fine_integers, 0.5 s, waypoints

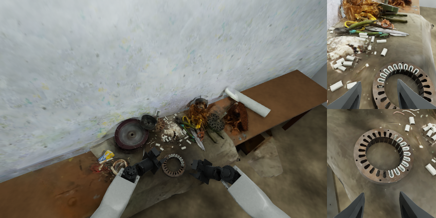R 411 -86 92, 32 66 -69, 94 -32 13, 44. L 473 71 118, 58 -69 -42, -77 -64 0, 45. Base. Camera 160 59 958, 60 1 -80, 0 -100 -1
41078,-8557,9188,-20631,-15738,-9976,4400,47336,7091,11765,21058,-9801,13402,4476,0,0,0

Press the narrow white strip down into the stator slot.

40923,-8802,9387,-20631,-15738,-9976,4509,47180,7497,11846,21086,-9812,13390,4482,-3,-2,7
